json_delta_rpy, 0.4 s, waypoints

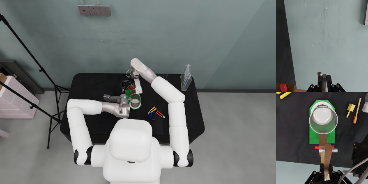R 564 14 241, 20 7 -98, -22 98 2, 10. L 579 102 225, 98 11 -14, 14 2 99, 10. Camera -128 -15 1243, 52 0 -85, 2 -100 2

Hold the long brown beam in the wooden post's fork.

{"right": {"position": {"x": 0.5, "y": 0.2, "z": -0.3}, "rotation": {"roll": 0.1, "pitch": -0.2, "yaw": 0.0}, "grip": 0.00}, "left": {"position": {"x": 0.8, "y": -5.4, "z": -1.1}, "rotation": {"roll": 0.1, "pitch": -0.3, "yaw": -0.3}, "grip": 0.00}}
